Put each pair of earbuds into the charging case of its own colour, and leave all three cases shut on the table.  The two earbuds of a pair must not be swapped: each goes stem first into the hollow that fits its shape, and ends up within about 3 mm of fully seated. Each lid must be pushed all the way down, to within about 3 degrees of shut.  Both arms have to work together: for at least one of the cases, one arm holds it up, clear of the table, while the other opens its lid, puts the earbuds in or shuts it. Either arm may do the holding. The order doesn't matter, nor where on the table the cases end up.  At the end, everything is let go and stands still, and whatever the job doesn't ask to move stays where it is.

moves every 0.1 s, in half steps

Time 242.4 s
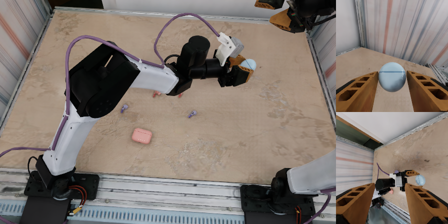C561 R556591367445565553575566497060 L562640366597515517520479404049

R505496496 L500584496503498555500
R503496497 L499574503506496553500
R502496495 L496578506507496555500
R502496495 L493588505506496558500
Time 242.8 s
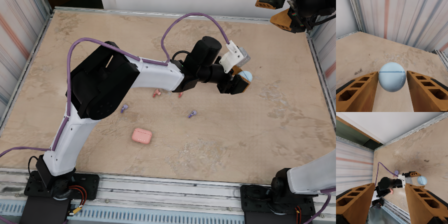C561 R556591367445565553575566497060 L562649365591539517525485404049

R502498495 L491600504504496559500
L488616503503498561500
L488626503501498558500
R501506502 L488624503503500555500
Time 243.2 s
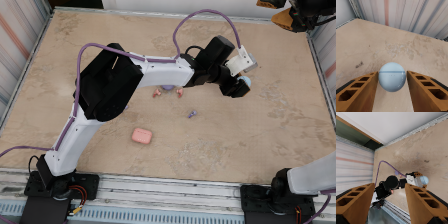C561 R556590367445564554575566498060 L563658365580558518528492404049

R501506502 L488606503504500543500
R501506502 L493588503504502533500
R501506502 L491574506504502522500
R501506502 L494566507504502516500
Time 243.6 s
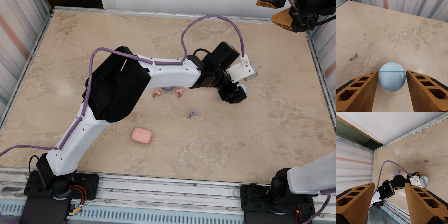C561 R556590367446564554575566498060 L562666364572567518527497404049

R501506502 L496560506504500511500
R501506502 L498554505504500509500
R501504502 L498554505503500507500
R500504500 L498554505503500507500
